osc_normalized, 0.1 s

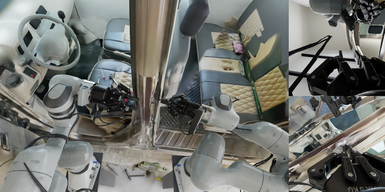R 253 -121 498, 30 95 2, 54 -18 82, 10. L 164 8 632, -24 -97 1, 97 -24 0, 36. Camera -132 -24 1215, 49 0 -87, 3 -100 2

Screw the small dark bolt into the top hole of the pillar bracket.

[0.001, 0.005, 0.001, 0.000, 0.000, 0.000, 1.00, 0.000, 0.000, 0.000, 0.000, 0.000, 0.000, 0.20]
